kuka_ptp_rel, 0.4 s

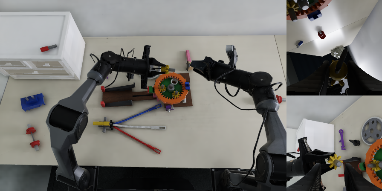R joints -4 86 -61 75 56 -24, 383 -150 294, 52 75 -41, -4 -45 -89, 28. L joints -19 115 -89 -72 58 -52, 403 -29 234, 12 -89 -45, 92 -7 40, 21. Camera -11 4 989, 37 5 -93, 2 -100 -4

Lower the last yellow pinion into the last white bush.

L: PTP_REL {A1 -1.49, A2 1.39, A3 -1.27, A4 -4.50, A5 -0.64, A6 -4.05}
L: GRIP(0.0)
